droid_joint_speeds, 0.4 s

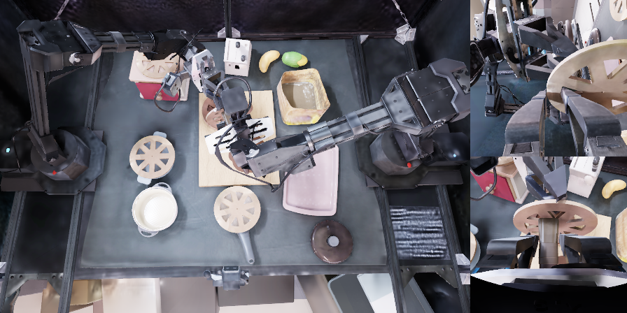R joints 14 16 1 -51 77 102, 39 -5 178, 71 23 -67, 30 -95 -1, 24. L joints 38 30 7 -87 94 -144, 84 0 201, -85 -53 1, -1 0 -100, 16. Camera -282 -15 874, 32 0 -95, -2 -100 -1

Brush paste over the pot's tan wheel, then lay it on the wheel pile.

[-0.01, -0.05, 0.06, 0.02, 0.01, -0.03, 1.00, 0.01, 0.00, 0.00, 0.00, 0.00, 0.00, 1.00]
